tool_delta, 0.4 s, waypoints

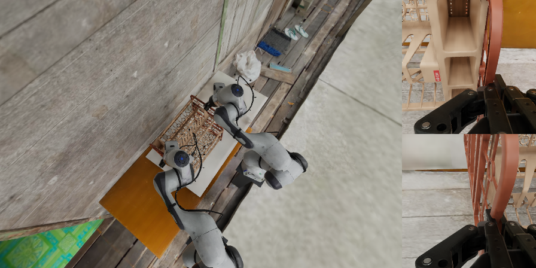R 31 1077 627, -41 87 27, -58 -3 -81, 7. L -211 1103 293, -37 89 27, -58 0 -81, 7. Camera 1576, 0 93 37, 100 0 0

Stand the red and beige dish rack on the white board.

R505492529501503497493 L501498504500499501493
